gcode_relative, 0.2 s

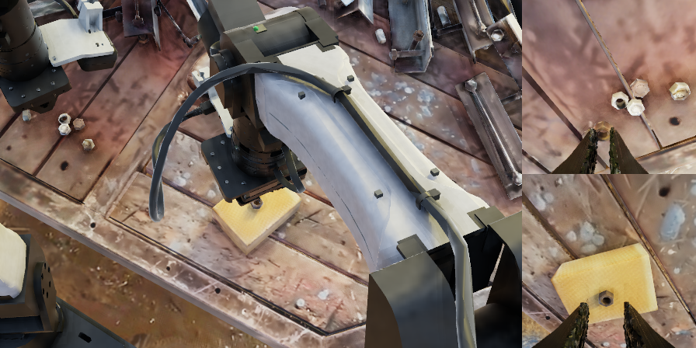R 245 106 70, 0 0 -100, 84 -54 0, 29. L 214 383 39, 0 1 -100, -47 -88 0, 12. Camera 1 3 696, 38 16 -91, 51 -86 7

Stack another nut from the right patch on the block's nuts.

T1 G91 G1 X14.1 Y-22.3 Z1.3 A-0.3 B0.1 C-3.6 S29.2
T2 G91 G1 X2.1 Y-21.8 Z16.2 A-0.2 B0.2 C2.4 S5.4
